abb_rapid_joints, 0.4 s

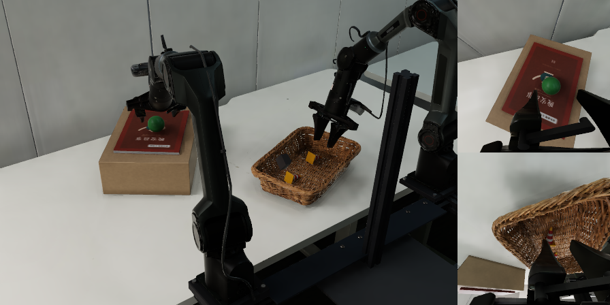R joints 8 97 -46 26 44 78, 262 -204 86, -1 33 -95, -100 1 1, 42. L joints -15 112 -84 0 29 -1, 497 175 175, 56 -16 -81, -27 -96 0, 75. Camera -592 705 805, 70 -48 -53, -57 -82 0
T_ROB_R: MoveAbsJ [8.5,96.6,-46.2,26.2,43.7,77.5], vmax, fine, tool0;
T_ROB_R: g_MoveTo 42.3;
T_ROB_L: MoveAbsJ [-15.4,111.9,-83.6,0.1,28.9,-0.7], vmax, fine, tool0;
T_ROB_L: g_MoveTo 75.3;

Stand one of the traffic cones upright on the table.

T_ROB_R: MoveAbsJ [13.1,104.3,-44.8,31.4,34.5,72.8], vmax, fine, tool0;
T_ROB_R: g_MoveTo 41.7;
T_ROB_L: MoveAbsJ [-15.0,119.8,-86.8,-0.8,24.1,0.1], vmax, fine, tool0;
T_ROB_L: g_MoveTo 75.5;
